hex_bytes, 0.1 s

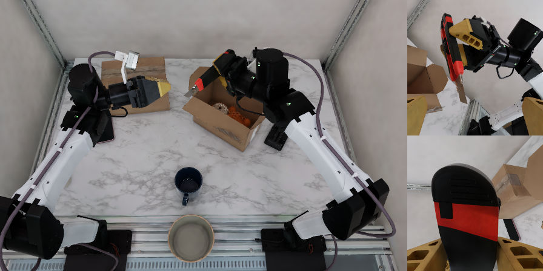R 56 593 540, -65 31 70, 35 93 -8, 38. L -80 571 462, 97 -4 24, 14 -72 -68, 80. Camera 973, 2 87 49, 100 -3 0

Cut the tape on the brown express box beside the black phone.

7857CC7AC86176A7F8FFF7F38208487B77D575D246
